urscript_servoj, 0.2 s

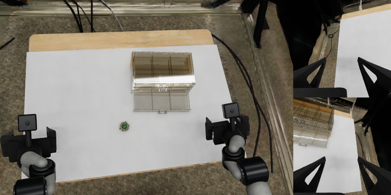R joints 17 19 5 -111 3 43 2, 532 -312 128, 73 -18 -66, -4 -98 22, 89. L joints 6 15 1 -97 -1 40 0, 589 293 127, 74 15 -66, -1 -97 -23, 89. Torso joints 600. Base. Camera 384 80 873, 32 -19 -93, -20 -97 13
servoj([0.2931, 0.3394, 0.0824, -1.9438, 0.0592, 0.7484, 0.0279]) # right
rq_move(3) # right
servoj([0.1017, 0.2615, 0.0141, -1.6949, -0.0140, 0.6900, -0.0018]) # left
rq_move(3) # left
set_torso([0.600])
set_base([0.000, 0.000, 0.0000])

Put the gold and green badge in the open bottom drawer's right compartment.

servoj([0.3391, 0.3556, 0.1059, -1.9934, 0.0694, 0.7556, 0.0292]) # right
set_base([0.009, -0.001, 0.0159])
